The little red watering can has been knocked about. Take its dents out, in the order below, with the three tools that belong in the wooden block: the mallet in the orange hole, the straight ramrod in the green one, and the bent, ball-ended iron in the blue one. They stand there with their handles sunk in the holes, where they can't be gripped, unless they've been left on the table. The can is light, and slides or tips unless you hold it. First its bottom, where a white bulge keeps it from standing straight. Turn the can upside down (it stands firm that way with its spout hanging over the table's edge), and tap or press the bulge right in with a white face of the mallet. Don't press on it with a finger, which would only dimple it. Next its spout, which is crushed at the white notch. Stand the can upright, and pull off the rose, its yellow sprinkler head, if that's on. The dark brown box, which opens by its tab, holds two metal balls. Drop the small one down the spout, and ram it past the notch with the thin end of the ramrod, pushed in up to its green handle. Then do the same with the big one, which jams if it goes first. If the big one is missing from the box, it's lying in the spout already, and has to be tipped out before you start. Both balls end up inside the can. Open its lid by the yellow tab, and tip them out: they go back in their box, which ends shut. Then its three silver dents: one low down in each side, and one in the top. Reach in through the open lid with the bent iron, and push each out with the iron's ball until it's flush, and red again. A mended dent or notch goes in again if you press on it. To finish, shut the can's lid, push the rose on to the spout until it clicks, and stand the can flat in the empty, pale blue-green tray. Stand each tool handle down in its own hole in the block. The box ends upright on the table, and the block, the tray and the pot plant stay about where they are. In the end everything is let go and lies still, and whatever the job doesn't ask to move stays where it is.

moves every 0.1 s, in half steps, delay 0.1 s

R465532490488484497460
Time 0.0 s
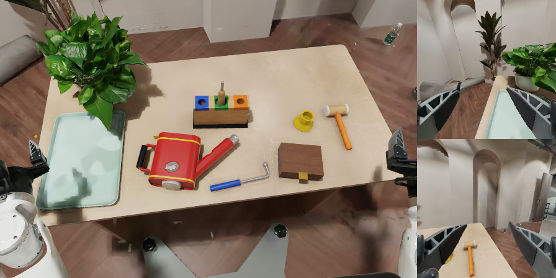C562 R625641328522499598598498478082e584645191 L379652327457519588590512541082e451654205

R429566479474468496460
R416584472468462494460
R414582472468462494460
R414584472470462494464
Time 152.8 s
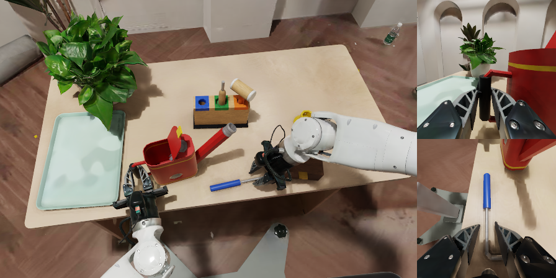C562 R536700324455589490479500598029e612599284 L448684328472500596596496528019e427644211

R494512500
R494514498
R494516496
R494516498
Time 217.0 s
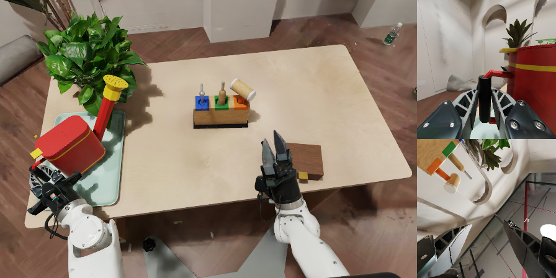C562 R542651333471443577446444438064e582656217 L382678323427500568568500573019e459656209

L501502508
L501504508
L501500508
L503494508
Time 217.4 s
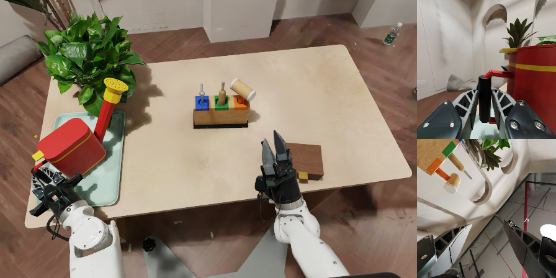C562 R542651333471443577446444438064e582656217 L382680323427500568568500573019e459657209

L503488508
L503486508
L503486508
L503486508
L502490506
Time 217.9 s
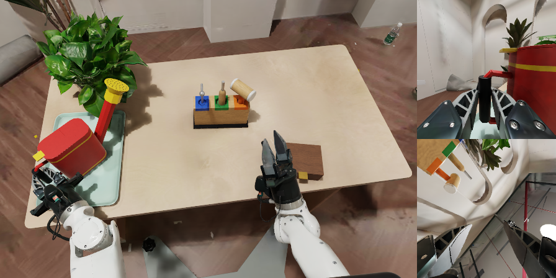C562 R542651333471443577446444438064e582656217 L382680323427500569569500573019e459657210

L500494504
hold
hold
hold
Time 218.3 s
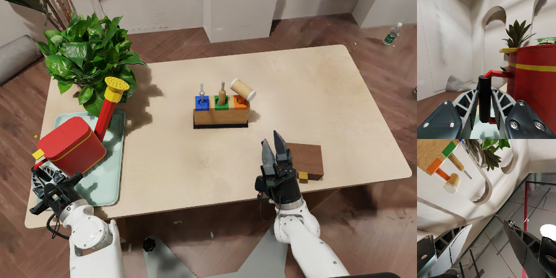C562 R542651333471443577446444438064e582656217 L382679324428499569569500572019e458657210

hold
L500506500502496500490
L502512500
L502516498
L502518498500496500490
L500516498
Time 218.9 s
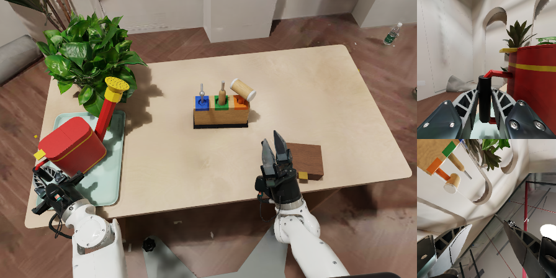C562 R542651333471443577446444438064e582656217 L382681324427497568568500573019e459657211

L502518500
L502516498
L502514498
L502514498
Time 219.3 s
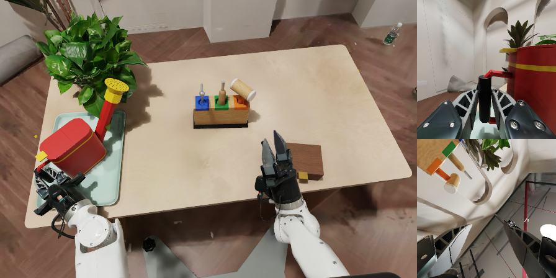C562 R542651333471443577446444438064e582656217 L382683324426497567567500574019e459657213

L502516500
L502518500
L502522498
L500500500500500500490
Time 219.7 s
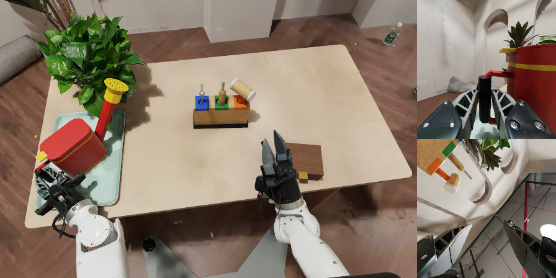C562 R542651333471443577446444438064e582656217 L381683325426495567567499574019e459657214

hold
hold
L500506498
L500506498
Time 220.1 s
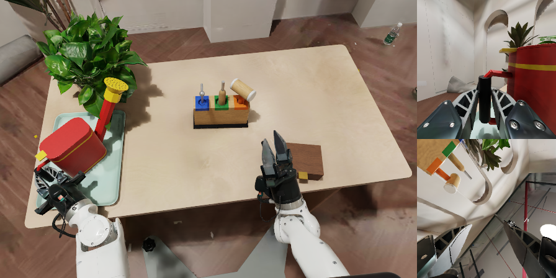C562 R542651333471443577446444438064e582656217 L381683325426495567567499574019e459657214

L500506498
L500506498
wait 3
L500502498500500500518
L500502498500500500518
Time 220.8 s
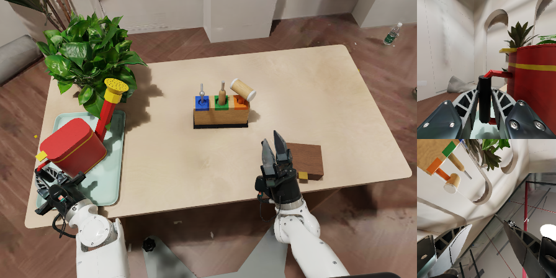C562 R542651333471443577446444438064e582656217 L382683325426495567567499574020e459657214

L500502500500500500514
hold
hold
hold
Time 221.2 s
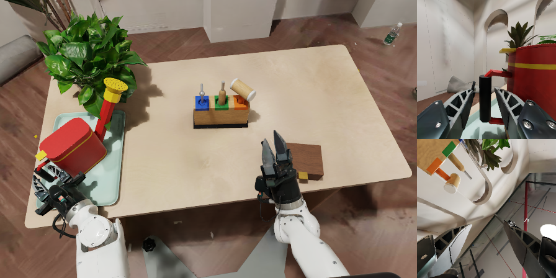C562 R542651333471443577446444438064e582656217 L381683325426495567567499574035e459657213

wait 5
L521502479
L545502459
L538508464
L536496468
L540486465
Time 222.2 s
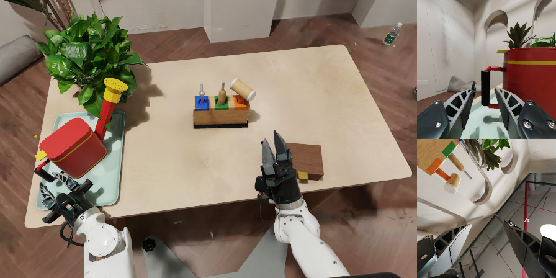C562 R542651333471443577446444438064e582656217 L388683319426495567567499574035e463657207

L540492465
L543472463
L551452455
L534468470
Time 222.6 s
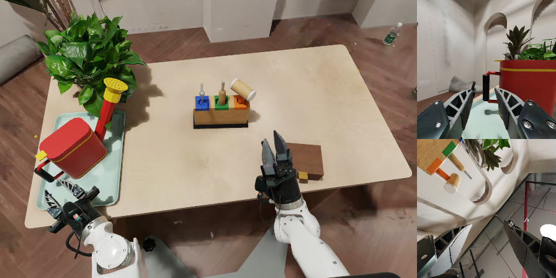C562 R542651333471443577446444438064e582656217 L396678311426495567567499574035e468655199

L511490489
hold
hold
L500504498
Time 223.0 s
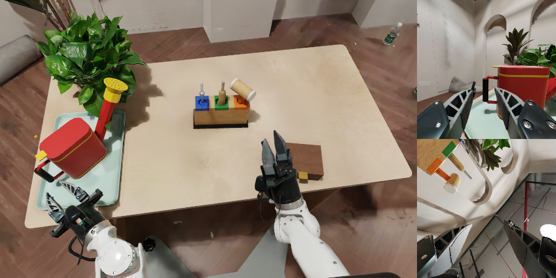C562 R542651333471443577446444438064e582656217 L399675309426495567567498574035e471653195

L500504498
hold
hold
hold
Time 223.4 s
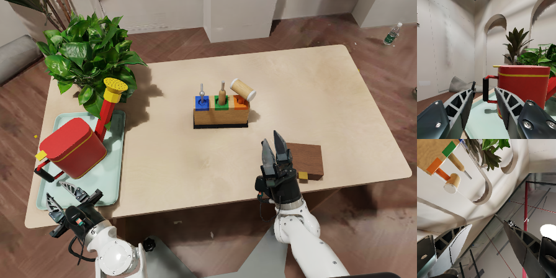C562 R542651333471443577446444438064e582656217 L399676309426495567567499574035e471653195

hold
hold
hold
hold
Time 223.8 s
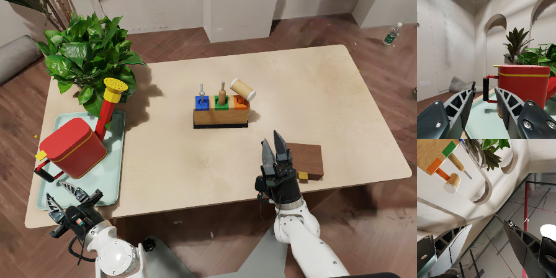C562 R542651333471443577446444438064e582656217 L399676309426495567567499574035e471653195

hold
hold
hold
hold
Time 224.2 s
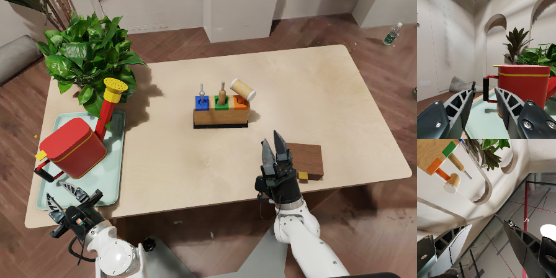C562 R542651333471443577446444438064e582656217 L399676309426495567567499574035e471653195

done
